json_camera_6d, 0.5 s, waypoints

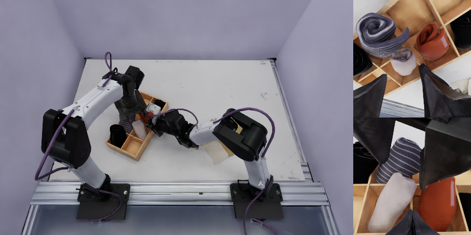R -129 34 884, -86 -21 47, 43 -80 42, 3. L -177 -3 844, -10 31 95, 87 -43 23, 58. Camera 860, 0 -46 -89
{"right": {"position": [-0.129, 0.034, 0.884], "rotation": [-0.289, -0.561, -0.776, 0.427, -0.801, 0.420], "gripper": 0.003}, "left": {"position": [-0.177, -0.003, 0.844], "rotation": [-0.475, -0.850, 0.226, 0.874, -0.428, 0.229], "gripper": 0.058}}

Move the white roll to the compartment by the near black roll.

{"right": {"position": [-0.129, 0.034, 0.884], "rotation": [-0.289, -0.560, -0.777, 0.428, -0.801, 0.418], "gripper": 0.000}, "left": {"position": [-0.180, 0.023, 0.887], "rotation": [-0.478, -0.847, 0.231, 0.872, -0.426, 0.240], "gripper": 0.059}}
